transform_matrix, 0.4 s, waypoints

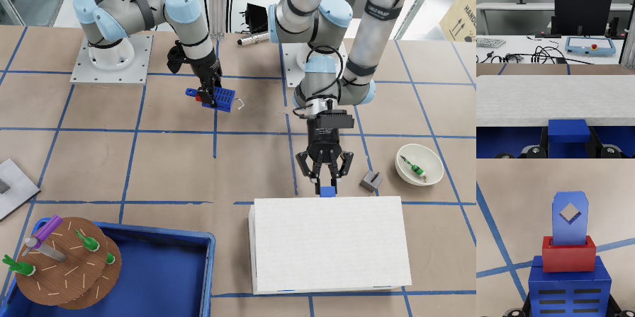R 236 2 77, 7 25 -97, -97 25 0, 63. L 578 268 147, 92 2 -39, 2 -100 -1, 37. Camera 878 10 813, -50 6 -86, 2 100 6
right matrix: -0.244 -0.967 0.070 0.236 -0.935 0.253 0.250 0.002 -0.259 -0.004 -0.966 0.077; gripper: 0.063
left matrix: 0.393 0.018 0.920 0.578 0.000 -1.000 0.019 0.268 0.920 -0.007 -0.393 0.147; gripper: 0.037

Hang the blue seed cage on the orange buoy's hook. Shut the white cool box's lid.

right matrix: -0.244 -0.967 0.069 0.236 -0.935 0.253 0.250 0.002 -0.259 -0.004 -0.966 0.077; gripper: 0.023
left matrix: 0.368 0.018 0.930 0.570 0.001 -1.000 0.019 0.267 0.930 -0.006 -0.368 0.112; gripper: 0.000
